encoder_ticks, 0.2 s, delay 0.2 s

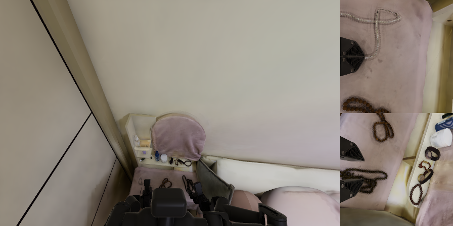R joints 0 -94 49 -155 -77 8 -45, 285 -185 155, 61 27 -75, 41 -91 0, 33. L joints 25 27 -18 -135 60 47 61, 288 160 18, 55 5 -83, 11 -99 1, 1. Camera -56 3 1339, 69 3 -72, 8 -100 4
2047,980,2602,290,1173,2145,1537,33,2336,2350,1840,513,2731,2586,2742,1

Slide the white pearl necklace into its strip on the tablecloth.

2047,980,2602,290,1173,2145,1537,34,2288,2337,1853,540,2756,2613,2752,0
